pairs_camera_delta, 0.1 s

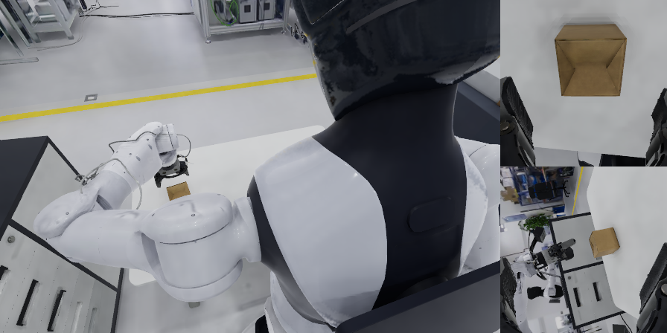R 142 -13 913, -78 -23 59, 22 78 59, 108. L -290 45 929, -9 49 87, 92 -30 27, 108. Camera 888, 0 -65 -76

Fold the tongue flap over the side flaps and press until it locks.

done
